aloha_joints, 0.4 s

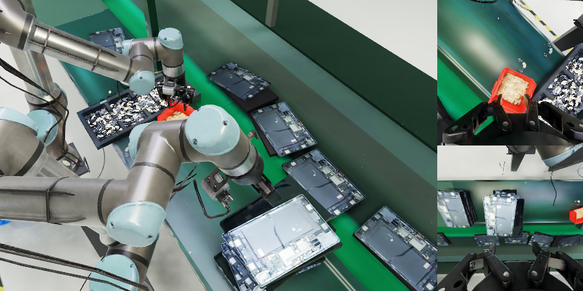R joints 45 -126 111 -95 -71 -42, 375 -366 408, 45 1 -89, 0 100 1, 87. L joints 65 -86 119 -123 -90 -70, 472 226 115, -1 0 -100, -70 71 1, 57. Camera 34 -684 1096, 36 52 -77, 83 -56 1
[1.136, -1.496, 2.072, -2.143, -1.573, -1.216, 0.65, 0.783, -2.193, 1.945, -1.664, -1.237, -0.729, 0.99]

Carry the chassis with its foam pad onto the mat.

[1.136, -1.509, 2.061, -2.122, -1.573, -1.215, 0.65, 0.783, -2.193, 1.945, -1.664, -1.237, -0.729, 0.99]
